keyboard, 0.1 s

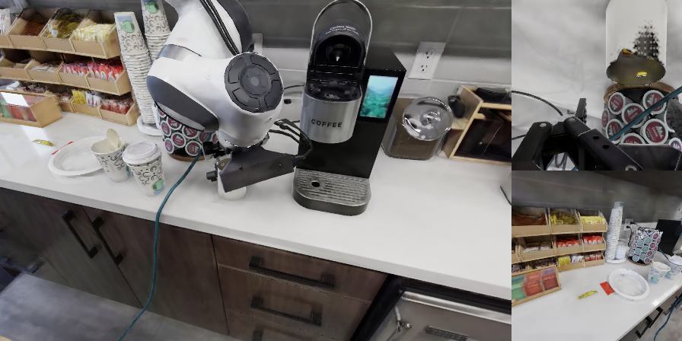R -57 337 518, -16 72 68, -94 10 -32, 79. Camera 478, 0 61 79, 100 0 0

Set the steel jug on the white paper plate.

> w1 k5 q3 l3 z9
